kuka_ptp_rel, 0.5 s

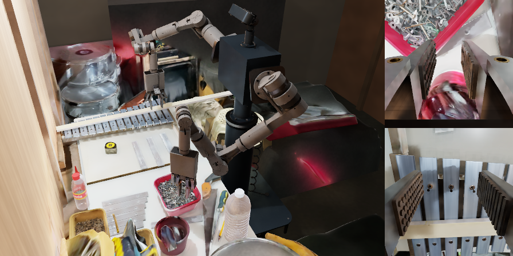R joints -37 61 54 -118 75 114 -8, 328 -250 162, -1 -1 -100, 100 -1 -1, 49. L joints 36 106 -103 -104 6 150 118, 393 380 140, 3 1 -100, -77 64 -2, 23. Camera 693 1300 1103, -28 -78 -56, -94 34 0

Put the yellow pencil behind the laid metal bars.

R: GRIP(50.1)
L: PTP_REL {A1 0.62, A2 0.35, A3 -1.73, A4 -0.91, A5 2.14, A6 1.01, A7 2.53}
L: GRIP(22.1)
